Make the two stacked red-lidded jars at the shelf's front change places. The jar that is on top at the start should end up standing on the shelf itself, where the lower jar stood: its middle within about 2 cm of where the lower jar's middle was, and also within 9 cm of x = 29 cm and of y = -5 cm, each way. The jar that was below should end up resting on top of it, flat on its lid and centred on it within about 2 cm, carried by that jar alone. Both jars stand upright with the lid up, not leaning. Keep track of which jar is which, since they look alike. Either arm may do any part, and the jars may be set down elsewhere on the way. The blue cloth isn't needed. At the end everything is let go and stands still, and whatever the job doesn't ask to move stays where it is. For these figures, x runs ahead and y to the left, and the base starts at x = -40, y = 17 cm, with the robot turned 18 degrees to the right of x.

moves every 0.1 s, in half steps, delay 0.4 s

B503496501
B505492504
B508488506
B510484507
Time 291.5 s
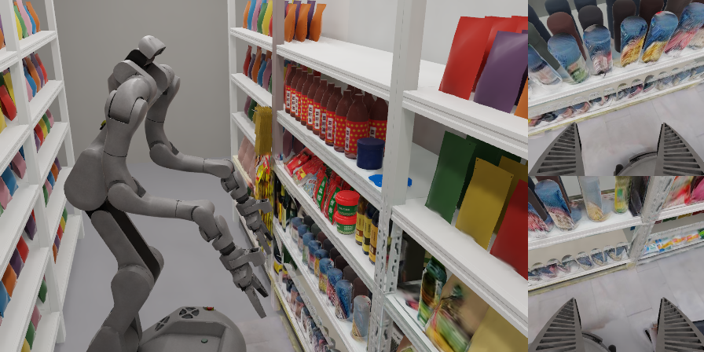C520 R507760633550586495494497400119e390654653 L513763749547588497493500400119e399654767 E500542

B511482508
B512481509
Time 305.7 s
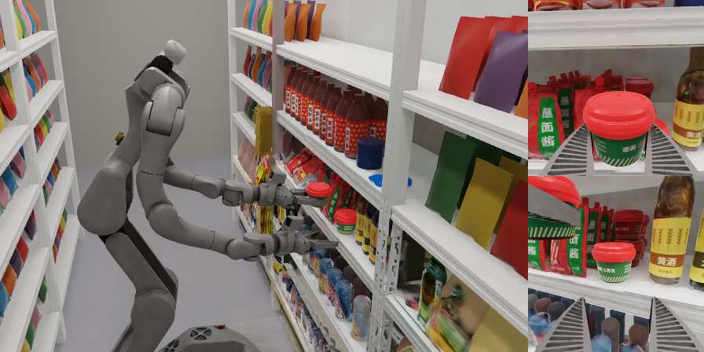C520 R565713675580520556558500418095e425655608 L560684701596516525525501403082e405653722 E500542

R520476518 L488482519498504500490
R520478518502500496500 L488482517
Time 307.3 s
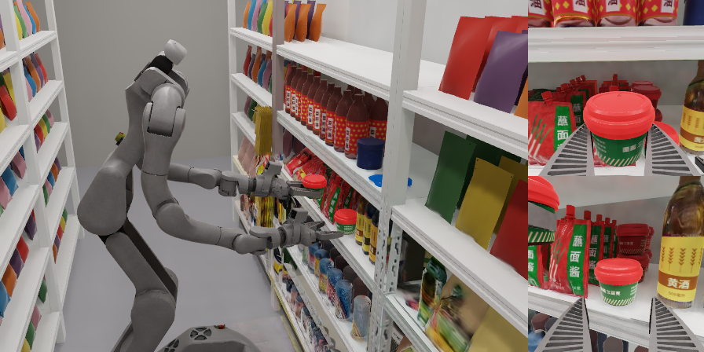C520 R571707681581516557558500418095e429655612 L556678708596516522522500403082e398650728 E500542

R523500514
R523500514
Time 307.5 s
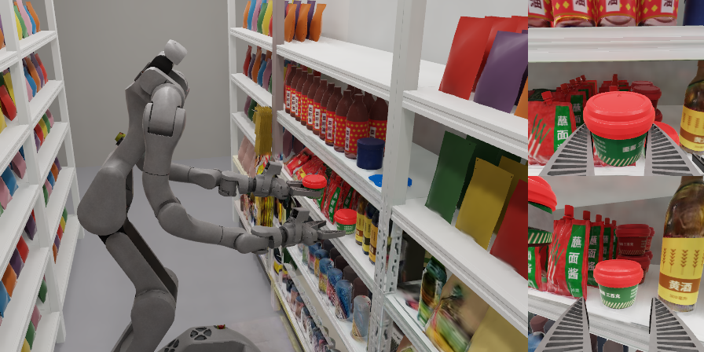C520 R573706682581515557558500418095e431655613 L556678708596516522522500403082e398650728 E500542

R523500514
R523500514
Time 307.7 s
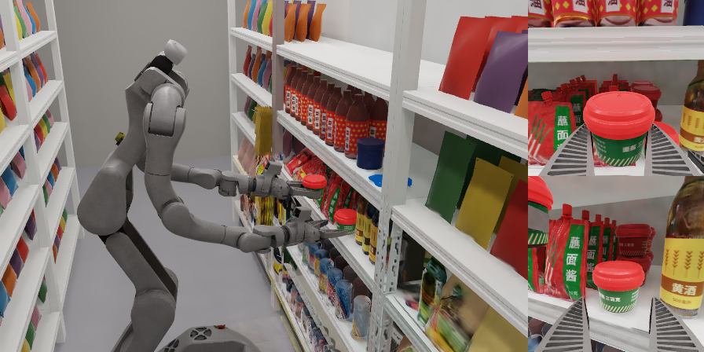C520 R575706684581515557558500418095e433655614 L556678708596516522522500403082e398650728 E500542

R520500516
R520500516
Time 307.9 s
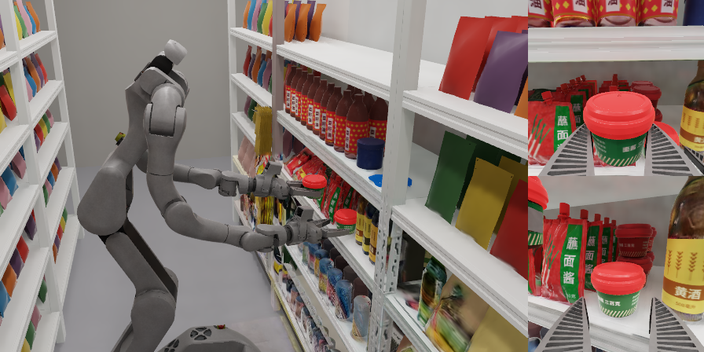C520 R577706685581515557558500418095e435655615 L556678708596516522522500403082e398650728 E500542

R522498516
R521496514
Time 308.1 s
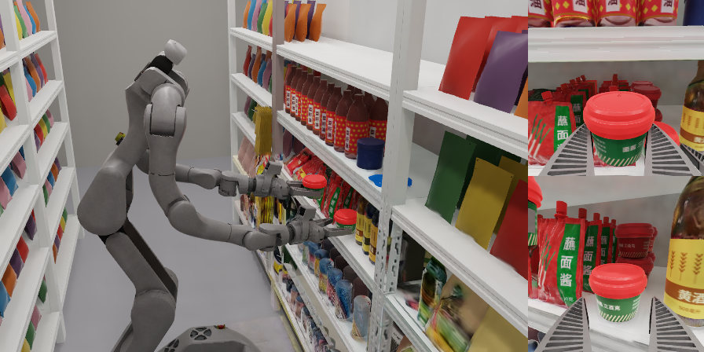C520 R579706686581516557558500418095e437654616 L556678708596516522522500403082e398650728 E500542

R519496512
R513498509
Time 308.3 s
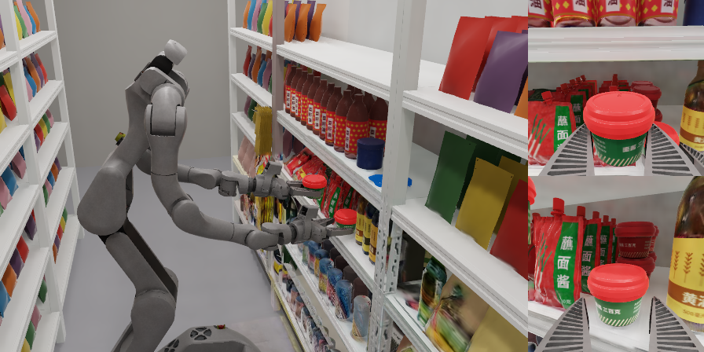C520 R581706688581516557558500418095e440654617 L556678708596516522522500403082e398650728 E500542

R511498507
R508498505500500500466
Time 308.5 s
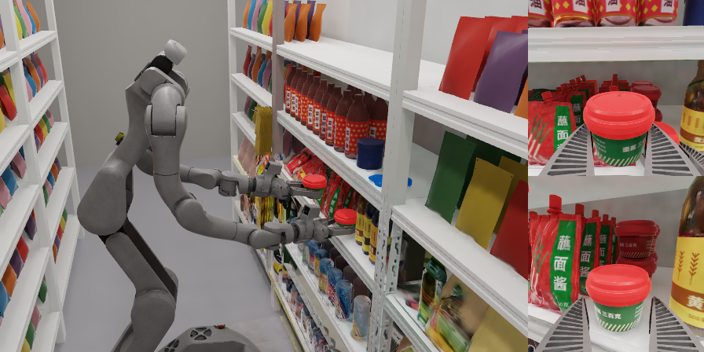C520 R583706689581516557558500418095e442654618 L556678708596516522522500403082e398650728 E500542

R506498505500500500466
R502500502500500500478
